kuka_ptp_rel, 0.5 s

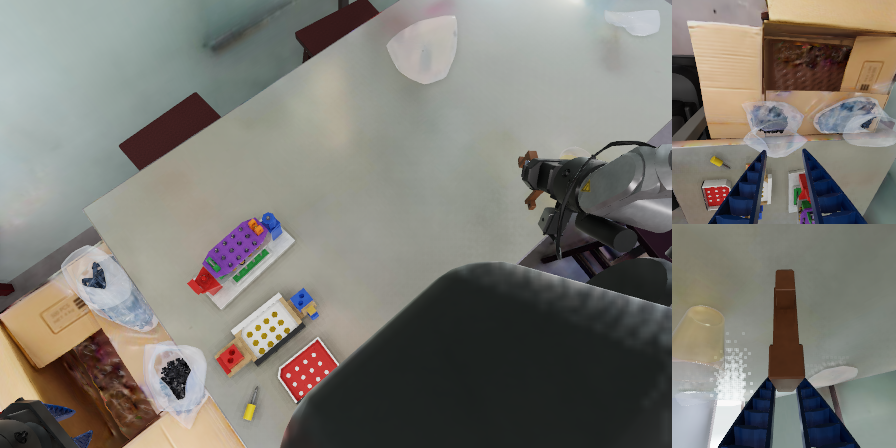R joints -26 -106 96 -112 31 38 -104, 216 -586 104, 51 -37 -78, 65 76 6, 18. L joints -47 88 -51 -117 82 65 -48, 350 311 190, 15 -5 -99, 99 9 14, 35. Camera 142 -1 886, 28 -23 -93, -64 -76 0

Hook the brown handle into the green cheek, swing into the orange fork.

R: PTP_REL {A1 -6.77, A2 -14.02, A3 -15.97, A4 -22.01, A5 -44.70, A6 -1.07, A7 -2.71}
R: GRIP(3.3)
L: GRIP(34.3)
